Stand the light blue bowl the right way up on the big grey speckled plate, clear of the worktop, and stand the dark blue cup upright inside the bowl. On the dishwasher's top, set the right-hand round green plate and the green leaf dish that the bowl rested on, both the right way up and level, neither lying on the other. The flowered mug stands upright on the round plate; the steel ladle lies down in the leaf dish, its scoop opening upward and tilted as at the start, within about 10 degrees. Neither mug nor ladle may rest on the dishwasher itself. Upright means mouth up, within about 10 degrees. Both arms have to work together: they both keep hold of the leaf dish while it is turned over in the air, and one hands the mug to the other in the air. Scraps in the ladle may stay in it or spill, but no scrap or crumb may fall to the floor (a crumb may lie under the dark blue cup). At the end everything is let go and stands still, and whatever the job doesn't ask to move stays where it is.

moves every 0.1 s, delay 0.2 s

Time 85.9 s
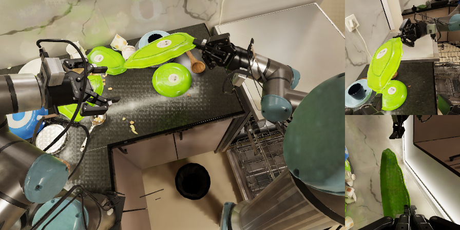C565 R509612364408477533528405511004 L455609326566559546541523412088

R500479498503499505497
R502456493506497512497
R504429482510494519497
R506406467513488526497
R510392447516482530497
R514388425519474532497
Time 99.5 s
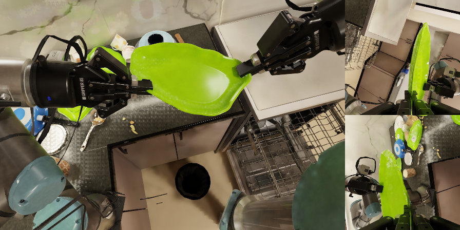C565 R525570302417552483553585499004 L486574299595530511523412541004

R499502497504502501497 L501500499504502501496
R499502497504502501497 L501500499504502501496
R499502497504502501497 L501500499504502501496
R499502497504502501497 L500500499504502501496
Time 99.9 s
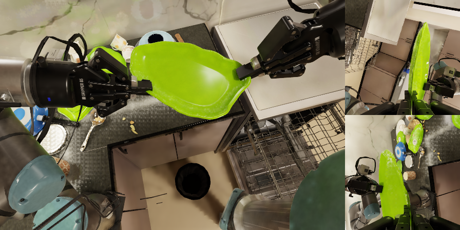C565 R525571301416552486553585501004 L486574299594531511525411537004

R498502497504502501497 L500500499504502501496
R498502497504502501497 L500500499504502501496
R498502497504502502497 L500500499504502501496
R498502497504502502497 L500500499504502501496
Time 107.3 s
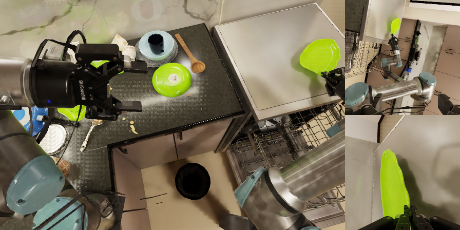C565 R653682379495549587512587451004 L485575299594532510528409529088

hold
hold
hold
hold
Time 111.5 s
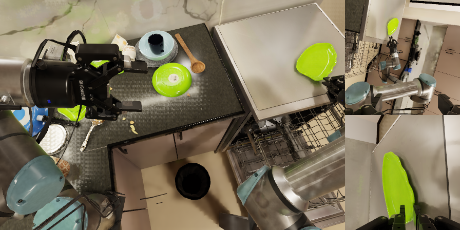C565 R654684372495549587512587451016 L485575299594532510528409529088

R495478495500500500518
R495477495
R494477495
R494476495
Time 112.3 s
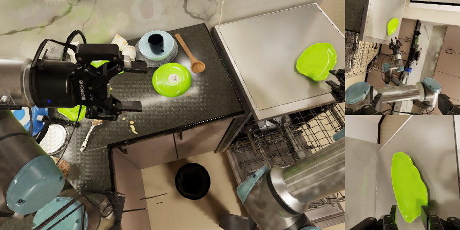C565 R652674370495549587512587452042 L485575299594532510528409529088

hold
hold
hold
hold
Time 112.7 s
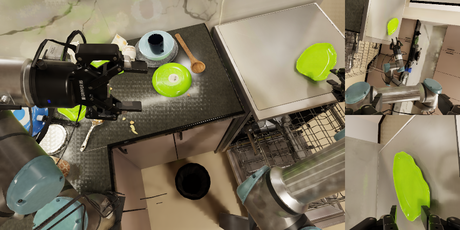C565 R651673370495549587512587452042 L485575299594532510528409529088

hold
L499499503498499500500
L494496511495494502500
L487491523489488503500
L477484536482479505500
L465478547475471506500
L451474554470463507500
L437470556466456506500
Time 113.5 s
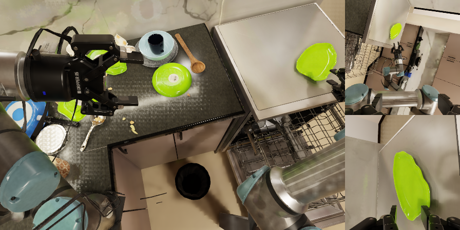C565 R651672370495549587512587452042 L483573303592535516527412539088

L423468553463451506500
L412467545462448504500
L405467534463446503500
L402469522466447501500
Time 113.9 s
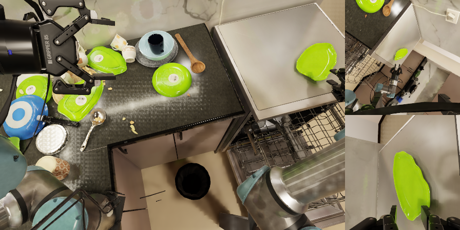C565 R651672370495549587512587452042 L469566317581547534513428568088

L404471510469450500500
L412475501474455500500
L426479495479462499500
L444485493485471500500
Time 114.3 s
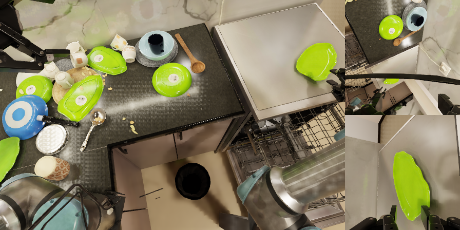C565 R651673370495549587512587452042 L447559324562561550480451585088

L463490493490481500500
L478494495494489500500
L489496497497494500500
L495498498499497500500
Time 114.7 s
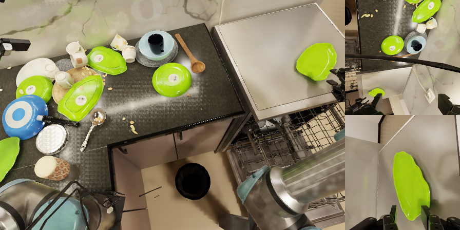C565 R651673370495549587512587452042 L432555323548568555457463583088

L498499499
hold
hold
hold
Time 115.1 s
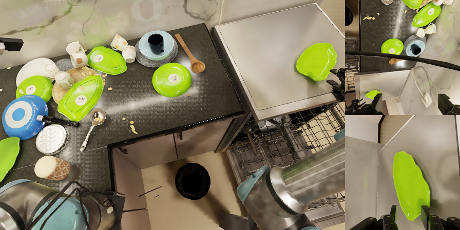C565 R651673370495549587512587452042 L430554322546569556454465582088

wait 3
R496500503499499501500
R485501511497498502500
R466501524494495503500
R441499537490493505500
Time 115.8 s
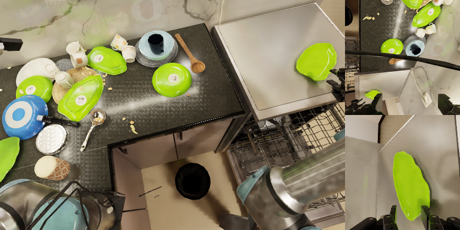C565 R651673370495550587512587451042 L430554322546569556454465581088

R414498549485490506500
R386496555481487506500
R404496544484490504500
R385494541482488503500
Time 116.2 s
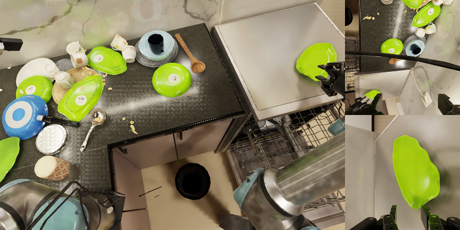C565 R639673378488556582511583445042 L430554322546569556454464581088

R366492535479486502500
R389492526483489501500
R367489519480487500500
R400490511485490499500
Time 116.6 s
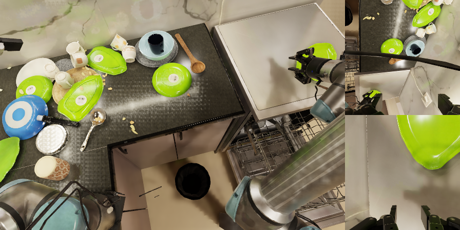C565 R612672389479567571515574434042 L430554322546569556454464581088

R378486502482488497500
R359482490480486494500
R383484489484488495500
R369479476482486492500
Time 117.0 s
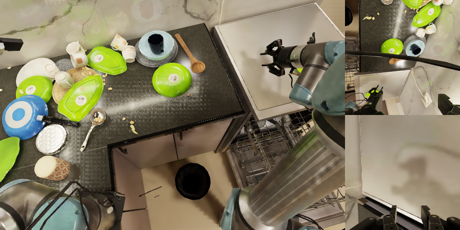C565 R583670392473577558522563426042 L430554322546569556454465581088

R366475464482486490500
R394479468486488492500
R391476458487488490500
R397475451488488489500
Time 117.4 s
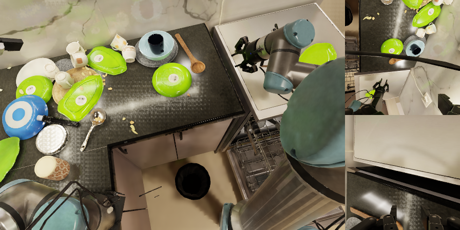C565 R552666388472586542534550420042 L430554322546569556454465581088

R402474447489488489500
R414475448490489489500
R435479457493491491500
R458485471495494494500
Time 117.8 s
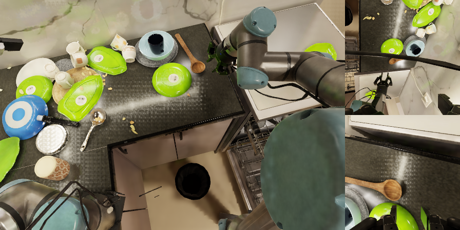C565 R527660377476592530546538420042 L430554322546569556454465581088

R476491482497496496500
R488494491
R494497496
R497498498
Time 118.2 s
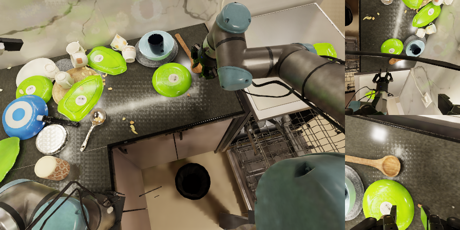C565 R515657369480595524552531421042 L430554322546569556454465581088

R498498499
hold
hold
hold
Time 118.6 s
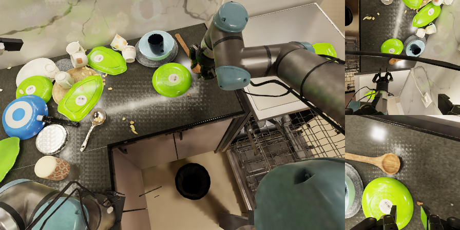C565 R514656368480595523553530421042 L430554322546569556454465581088

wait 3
R492502501
R468505502498496499500
R432510502496491498500
R388518496492484495500
R400516495493486496500
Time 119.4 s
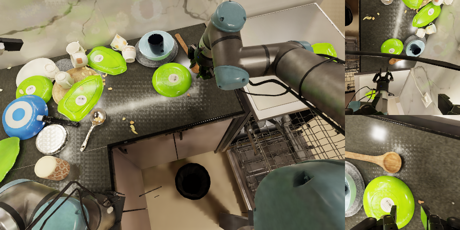C565 R511656368480595523554530421042 L430554322546569556454465581088

R368523483491482493500
R399519483494486495500
R366527467493482492500
R396522471494486494500
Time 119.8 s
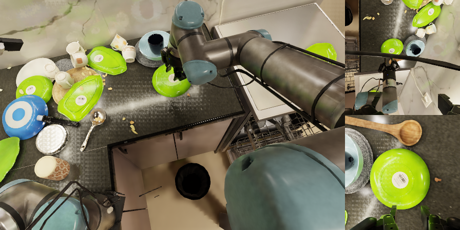C565 R486659367482597515564523427042 L430554322546569556454465581088

R364531449494482491500
R395525457495486493500
R369534433495482491500
R400527445496486493500
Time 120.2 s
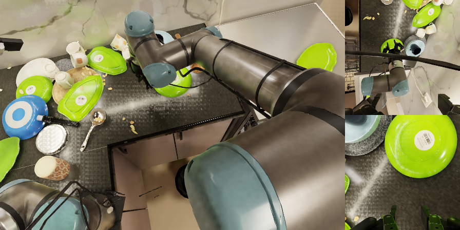C565 R458665360486599508575516435042 L430554322546569556454465581088

R382534424496483491500
R412527439497487493500
R403532423497485491500
R408532419498485491500
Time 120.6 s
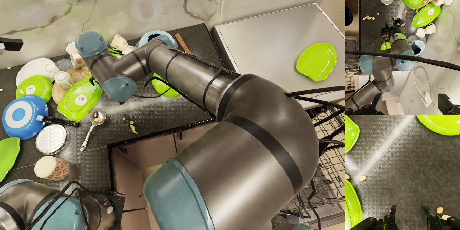C565 R430671346491600503583509445042 L430554322546569556454465581088

R429526434498488493500
R444522444499490495500
R465515464499494497500
R480510478500497498500
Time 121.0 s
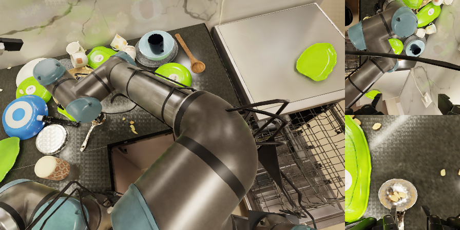C565 R409678328498600500589502455042 L430554322546569556454465581088

R490507488
R495505494
R498504497
R499503498
